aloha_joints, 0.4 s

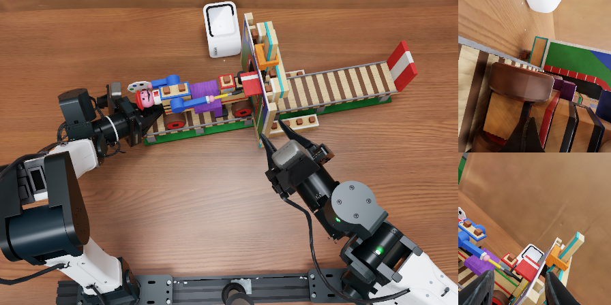R joints 46 42 30 6 14 -26, 250 -54 319, 85 52 -5, 48 -75 46, 34. L joints 13 106 44 15 62 -56, 390 174 111, 50 -81 -31, 29 -19 94, 0. Camera 22 33 910, 31 -2 -95, -3 -100 1
[0.218, 1.843, 0.775, 0.270, 1.088, -0.983, 0.00, 0.796, 0.724, 0.526, 0.106, 0.236, -0.446, 0.32]

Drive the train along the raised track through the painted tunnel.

[0.197, 1.841, 0.761, 0.318, 1.065, -1.023, 0.00, 0.649, 0.627, 0.495, 0.035, 0.052, -0.043, 0.33]
